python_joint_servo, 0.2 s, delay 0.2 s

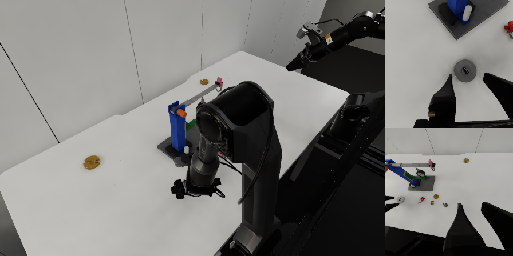R joints 11 46 -41 0 49 5, 229 -256 281, 64 15 -76, 12 -99 -9, 39. L joints -5 103 -18 45 -23 -17, 247 223 36, 40 -28 -87, -56 -83 1, 71. Camera -30 517 686, 50 -52 -69, -72 -69 0
right.servo_j([0.199, 0.796, -0.719, 0.008, 0.857, 0.093])
right.gripper.move(0.039)
left.servo_j([-0.091, 1.795, -0.310, 0.792, -0.396, -0.298])
left.gripper.move(0.071)

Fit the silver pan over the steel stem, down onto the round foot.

right.gripper.move(0.040)
left.servo_j([-0.121, 1.889, -0.335, 0.643, -0.452, -0.170])
